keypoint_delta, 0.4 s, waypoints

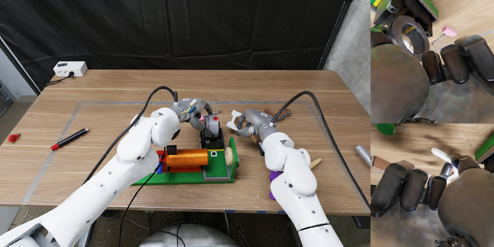R 184 598 505, -25 93 27, -48 12 -87, 4, tips -49 -158 222, -49 -168 221, -27 -140 130, -8 -146 122, 9 -152 116. L 67 545 472, 34 94 -1, -2 1 100, 72, tips -69 131 219, -73 220 218, -28 152 127, -8 158 118, 9 162 111. Camera 642, -1 74 67, 100 2 0

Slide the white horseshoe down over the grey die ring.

R500500500498500496502499504t500500500i500500500 L500507500499500494499500509t500500500i500500500m500500500r500500500
